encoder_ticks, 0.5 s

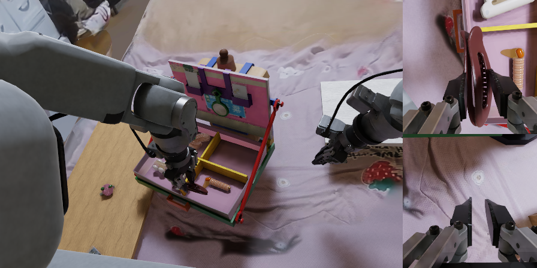R joints -108 -37 45 95 74 -6 -41, 480 -249 186, 17 48 -86, 94 -35 0, 17. L joints 103 84 -69 -111 107 -32 -39, 368 56 218, 2 7 -100, 94 -35 -1, 23. Camera 1 -193 860, 61 29 -74, 19 -96 -22
821,1632,2562,3131,2892,1985,1583,17,3224,3000,1265,784,3264,1682,1602,23

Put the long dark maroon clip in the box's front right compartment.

821,1632,2562,3131,2892,1985,1583,18,3308,3033,1232,848,3263,1648,1624,0
